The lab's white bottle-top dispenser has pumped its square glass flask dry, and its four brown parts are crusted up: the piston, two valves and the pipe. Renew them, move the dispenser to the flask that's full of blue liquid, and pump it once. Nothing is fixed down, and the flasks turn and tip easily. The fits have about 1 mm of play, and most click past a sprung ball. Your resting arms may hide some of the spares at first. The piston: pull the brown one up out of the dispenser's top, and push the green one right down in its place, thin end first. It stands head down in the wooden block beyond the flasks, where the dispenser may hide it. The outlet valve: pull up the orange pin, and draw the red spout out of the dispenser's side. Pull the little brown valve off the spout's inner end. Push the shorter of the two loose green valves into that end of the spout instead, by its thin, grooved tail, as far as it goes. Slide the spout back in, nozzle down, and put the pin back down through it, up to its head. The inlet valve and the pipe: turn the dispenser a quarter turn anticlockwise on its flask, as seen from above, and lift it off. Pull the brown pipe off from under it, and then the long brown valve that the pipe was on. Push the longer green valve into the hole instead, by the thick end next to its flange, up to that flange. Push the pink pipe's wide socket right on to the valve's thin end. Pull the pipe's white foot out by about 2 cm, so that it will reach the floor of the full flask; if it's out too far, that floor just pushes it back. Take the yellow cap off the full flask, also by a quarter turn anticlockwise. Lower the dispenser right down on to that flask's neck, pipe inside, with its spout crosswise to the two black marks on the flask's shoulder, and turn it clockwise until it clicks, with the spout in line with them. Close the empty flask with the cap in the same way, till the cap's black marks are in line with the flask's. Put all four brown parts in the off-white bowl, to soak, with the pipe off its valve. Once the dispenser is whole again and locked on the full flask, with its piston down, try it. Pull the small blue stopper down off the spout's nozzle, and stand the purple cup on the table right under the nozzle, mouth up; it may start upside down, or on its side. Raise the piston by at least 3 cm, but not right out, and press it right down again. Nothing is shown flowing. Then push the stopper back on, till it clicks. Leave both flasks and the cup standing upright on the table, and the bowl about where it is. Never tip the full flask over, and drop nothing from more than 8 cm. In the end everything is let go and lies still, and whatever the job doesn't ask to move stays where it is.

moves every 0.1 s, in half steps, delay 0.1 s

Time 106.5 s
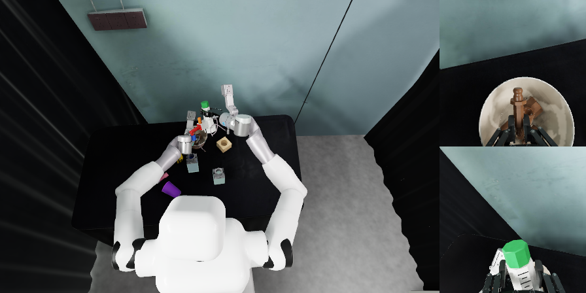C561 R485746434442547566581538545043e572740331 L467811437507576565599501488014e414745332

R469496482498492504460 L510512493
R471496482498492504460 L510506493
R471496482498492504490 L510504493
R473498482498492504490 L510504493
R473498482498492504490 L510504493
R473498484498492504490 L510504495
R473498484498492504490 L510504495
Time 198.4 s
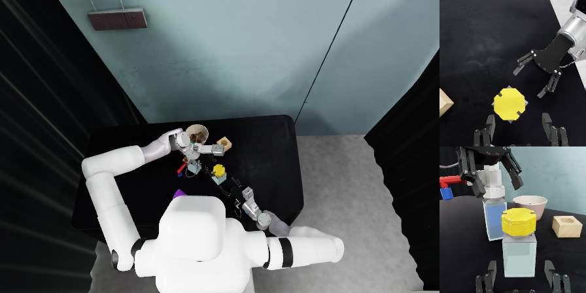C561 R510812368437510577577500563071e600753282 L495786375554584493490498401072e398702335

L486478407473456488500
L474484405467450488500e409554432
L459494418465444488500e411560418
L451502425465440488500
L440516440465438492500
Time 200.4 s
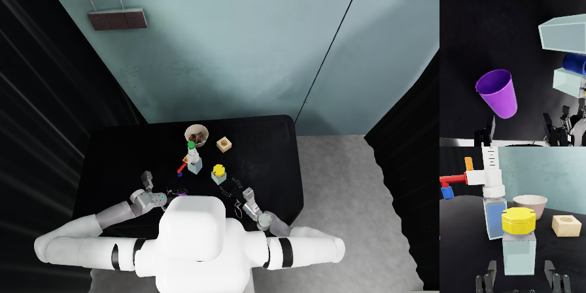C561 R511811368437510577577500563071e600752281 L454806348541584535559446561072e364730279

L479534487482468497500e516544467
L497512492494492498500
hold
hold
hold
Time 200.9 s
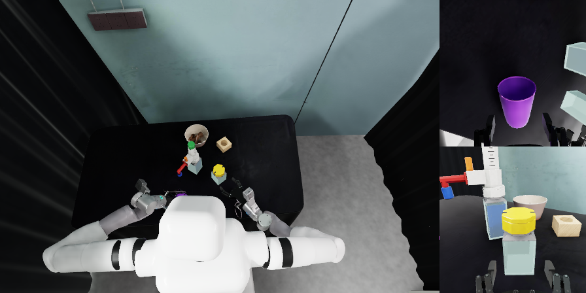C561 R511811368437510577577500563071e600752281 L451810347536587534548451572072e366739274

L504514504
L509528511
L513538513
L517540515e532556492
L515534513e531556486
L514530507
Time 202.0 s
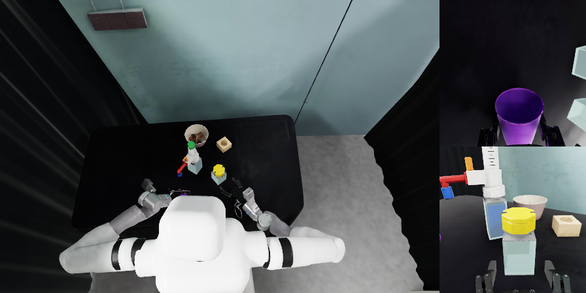C561 R511811368437510577577500563071e600752281 L455819351537586535549451572056e373751274

L500502498500500500460
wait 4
L500482500
L500464500
L505456512506504506490
L509458517513506511490e516524505
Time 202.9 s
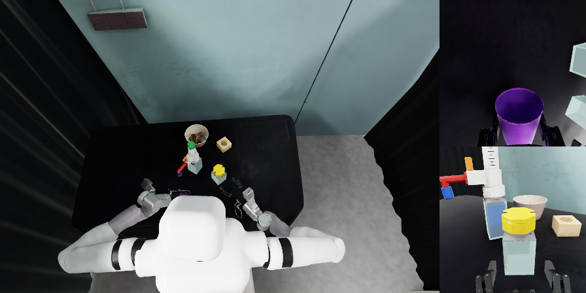C561 R511811368437510577577500563071e600752281 L454815351535587535551452571056e374752275

L522468525521512521490e529538518
L532480528526518526490
L532482536534524536490
L527480542541526541490
L521484541545526541490
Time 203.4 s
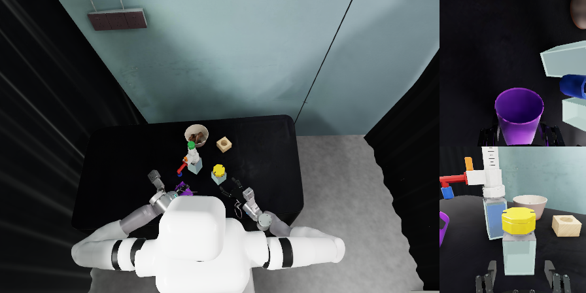C561 R511811368437510577577500563071e600752281 L457810359517584552572453551056e379758280

L511490539547524543490
L500498532547522545490
L496504528547520543490
L491512523545518543490
L487516519545516545490
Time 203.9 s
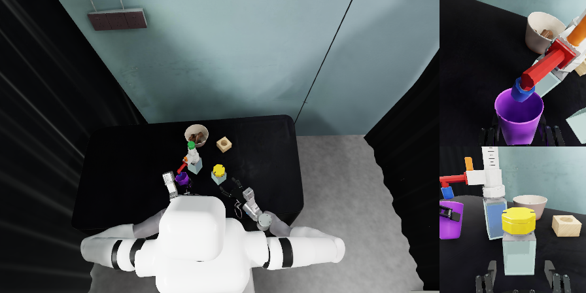C561 R511811368437510577577500563071e600752281 L457807369501555583595473517056e383762284

L487522513540514537490
L489524509534512532490e514518473
L490518505523508523490e516518471
L490516501513502515490
L494506502506500508490
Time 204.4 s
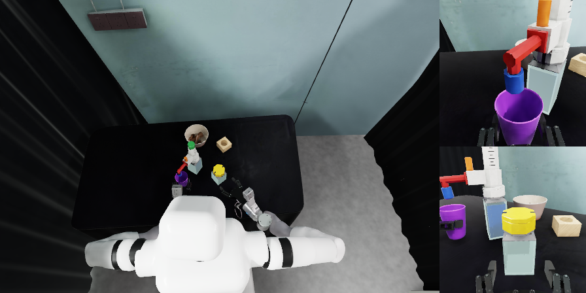C561 R511811368437510577577500563071e600752281 L454810372499526596600499502056e386765280

hold
hold
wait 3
L498512500502500496490
L496526500504500494490
L498520498
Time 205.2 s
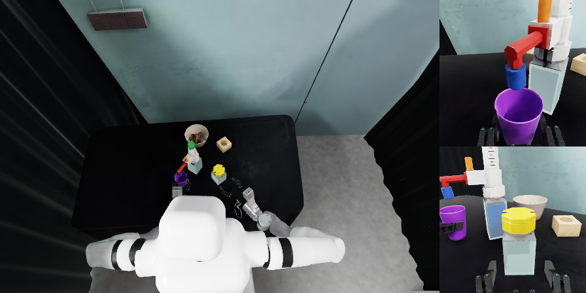C561 R511811368437510577577500563071e600752281 L453812372498523597600499502056e387765280

L502508498
hold
hold
hold
hold
R494480500498498494500 L500500500500502500516
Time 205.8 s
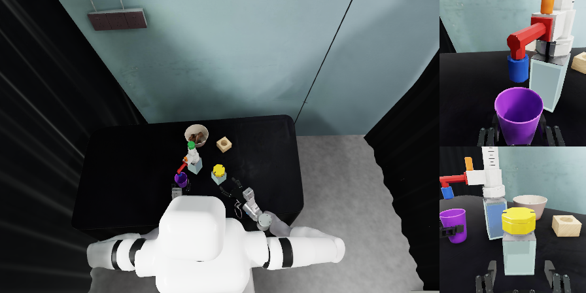C561 R511811368437510577577500563071e601751281 L453814372498523597600499502056e388766279

R490462499497496490500 L500500500500502500516
R480424503497494486500 L498500500500500500514
R474402506495492482500
R461376519497486482478 L501496482e500504472
R454370531495482482478 L500492464e497502458
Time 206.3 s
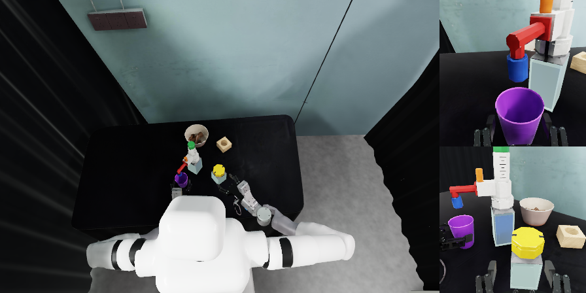C561 R506797368435523572573494568067e606742283 L453813372499523597600499501071e387766279

R443368548497478488486 L498492440
R438372560498476494500 L498486430
R430386573498472502500 L499482450498510500500
R423392579501468510500 L496480474500518500500e464466470
R431418577501468516500 L486468499504530502467e441438484
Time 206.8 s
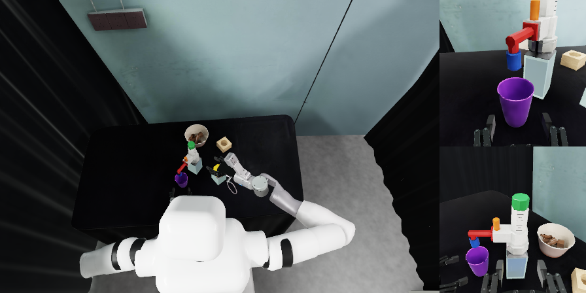C561 R489768381420531551553496585050e604738296 L454809359506522597600499494071e381759271

R434434568503468518500 L483460509504542500467
R453460553501476514500 L471442524506554502477
R466472536501484512500 L470430528508562503494
R483490517500494506500 L466434528508556503500
R494496506 L468442528508548503500
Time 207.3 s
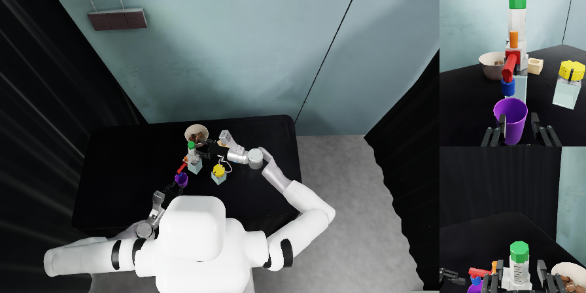C561 R478758391409522535536500593050e595743310 L451798362548519586588498452039e366738271

R498500502 L477460521506532504500
L481474517506520504500
L491488509502510502500
L491494509
L498498502
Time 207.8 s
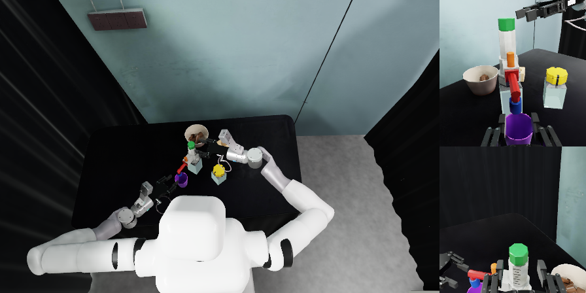C561 R478758392409521535536500593050e594744310 L447790365565517574575501433039e362727272

hold
hold
R486504505 L507502514500502500500
R475508510 L516504525500504500500
R463510512 L524506535
R461510515 L528506536502502498500
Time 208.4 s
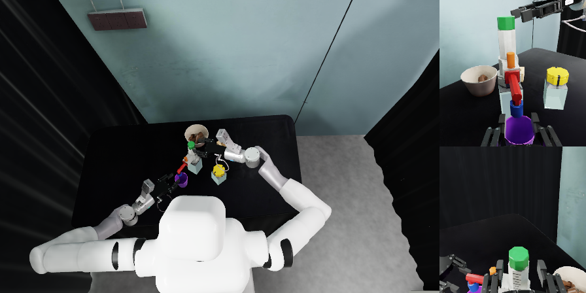C561 R474759393409521535536500593050e591745312 L449791368567518572574501432039e363730273

R465508512 L526504528
R473506510 L519504523
R486502507500498500460 L511502513500500500461
R496500502500498500460 L504500506500500502461
R500500502500500500463 L500498502500500502474
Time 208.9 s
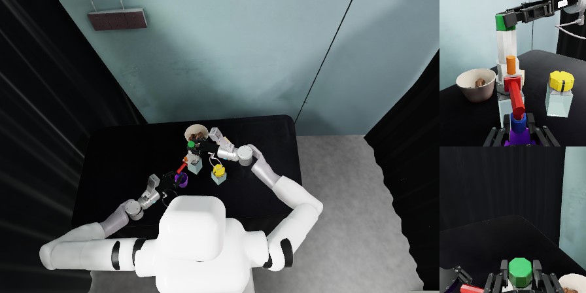C561 R468761396408521534535500594035e586747316 L454792373567517572573500432024e365736276

R500500500500500500469 L500498502502500500480
R500500500500500500469 L500498502502500500480
R500500502500500500469 L500500500500500500480
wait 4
L500510500
L500518500
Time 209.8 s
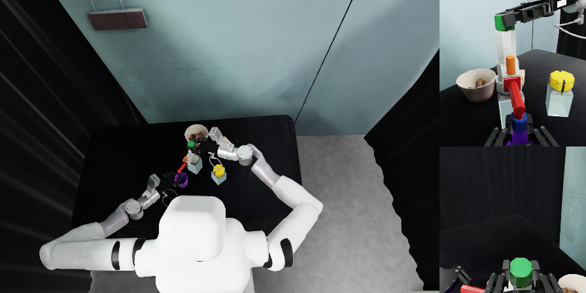C561 R468761396408521534535500594032e586747317 L454792373567517572573501432021e365736277

L500530500
L500538498
L493526488
L487514481
L470508464
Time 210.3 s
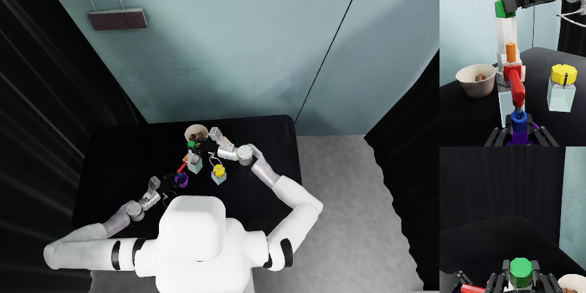C561 R468761396408521534535500594032e586747317 L453798373567517572573501432021e366738276

L457506449
L461506452
L472506464
L487504481
L495504490
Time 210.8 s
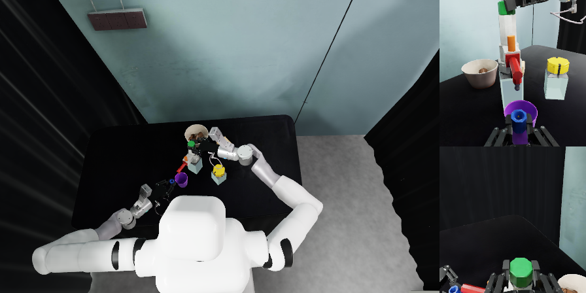C561 R468761396408521534535500594032e586747317 L445798364567517572573501432021e363731273

L500502496
L500502496
L502502496
L502502496
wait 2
R500490498
R500480498
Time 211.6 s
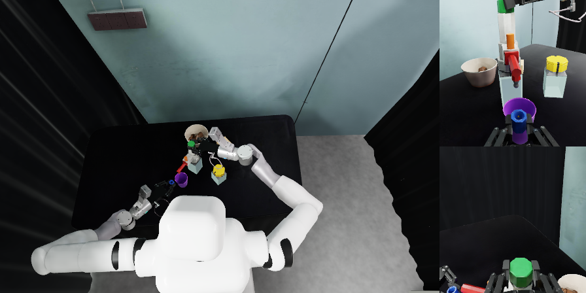C561 R468761396408521534535500594032e586747317 L445798364567517572573501432021e363731273

R502472500
R502466502
R502466502
R502466502
R502466502
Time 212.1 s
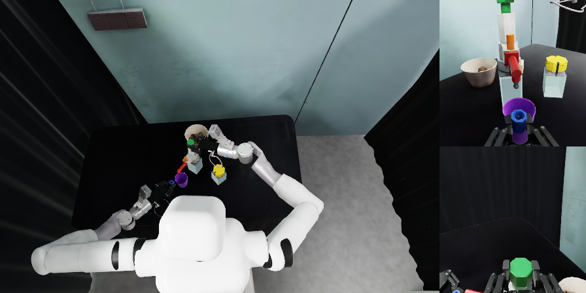C561 R468755395408522534535500594032e587745317 L445798364567517572573501432021e363731273

R502470502
R502480502
R502488504
R502494502
R502494502
